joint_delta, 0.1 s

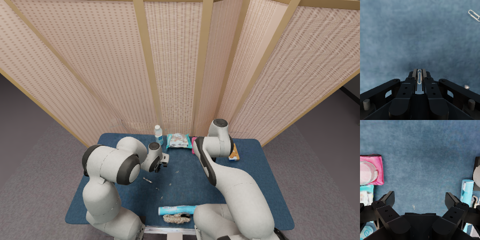R joints -1 -40 1 -153 0 113 45, 337 -253 324, 1 -1 -100, -100 -1 -1, 85. L joints -20 11 -2 -154 1 164 27, 377 100 45, -1 0 -100, -100 8 1, 7. Camera -119 -44 1171, 67 -2 -74, -1 -100 2

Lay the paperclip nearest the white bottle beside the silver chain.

L492456521457475504392493
